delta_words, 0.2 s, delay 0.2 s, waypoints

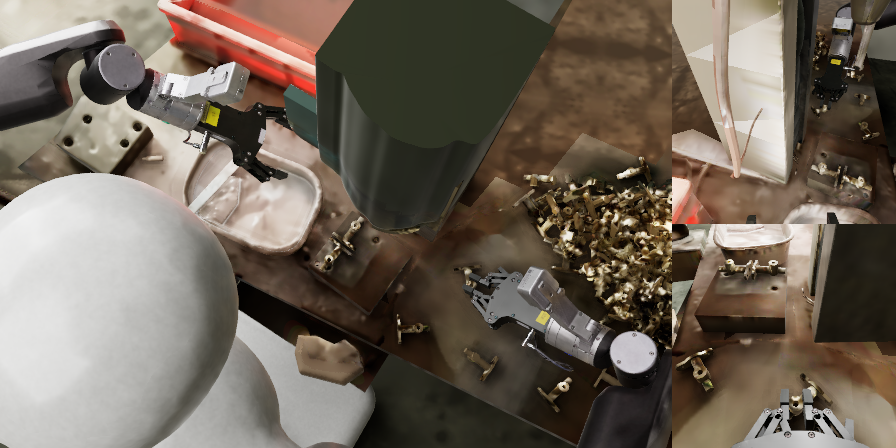R 210 1142 204, -73 47 50, 56 0 83, 13. L -75 1017 378, 80 57 -17, -21 1 -98, 68. Camera 1167, 0 97 25, 100 0 0

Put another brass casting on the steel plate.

R left 2 up 4 tipaway 0 close 11 L right 0 tipaway 0 open 1
